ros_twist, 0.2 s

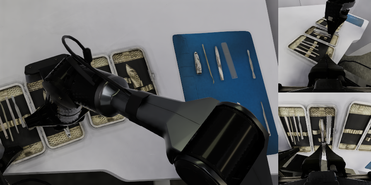R 231 -61 44, 1 -1 -100, 36 -93 1, 10. L 172 29 18, 49 -63 -60, -73 -68 11, 0. Camera 2 -13 851, 32 -23 -92, -6 -97 22

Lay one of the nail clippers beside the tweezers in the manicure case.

right_twist: {linear: {x: -0.005, y: 0.034, z: -0.005}, angular: {x: 0.00, y: 0.00, z: 0.00}}
right_gripper: {position: 0.000}
left_twist: {linear: {x: 0.000, y: 0.000, z: 0.000}, angular: {x: 0.00, y: 0.00, z: 0.00}}
left_gripper: {position: 0.000}
